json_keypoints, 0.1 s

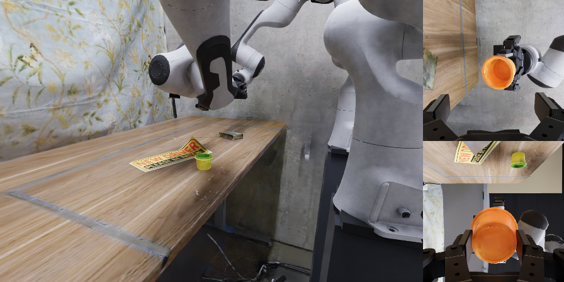R 486 -180 216, 2 97 -23, -100 2 0, 43. L 480 -27 218, 4 -98 -18, -1 -18 98, 85. Camera 119 753 254, 41 -88 -25, -91 -42 0
{"right": {"points": [483.8, -296.5, 242.8, 517.6, -180.3, 215.5, 454.7, -179.0, 215.6]}, "left": {"points": [474.9, 90.6, 240.0, 478.8, -36.9, 269.6, 480.3, -17.7, 166.6]}}

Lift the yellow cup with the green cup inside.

{"right": {"points": [477.6, -304.4, 255.2, 488.2, -195.0, 205.7, 465.6, -195.2, 205.7]}, "left": {"points": [462.5, 124.1, 246.7, 463.0, -6.9, 245.0, 463.1, 36.4, 149.4]}}
